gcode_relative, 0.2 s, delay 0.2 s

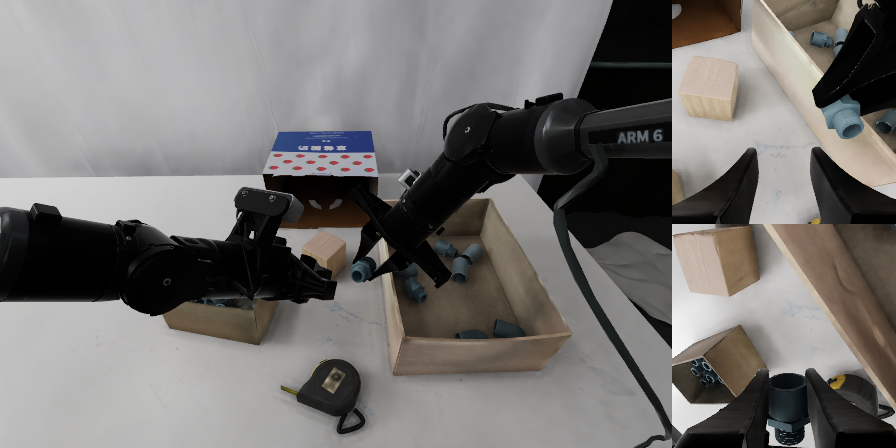R 310 -69 130, 9 49 -87, -58 -68 -44, 23. L 283 11 139, 55 -54 -64, -54 -81 22, 34. Camera -33 -29 482, 77 1 -63, 1 -100 -1

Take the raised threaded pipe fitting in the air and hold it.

T1 G91 G1 X-0.2 Y0.4 Z-0.1 A-0.1 B0.1 C-0.4 S0.0
T2 G91 G1 X0.3 Y-0.2 Z0.6 A-0.3 B-0.4 C-0.2 S34.3
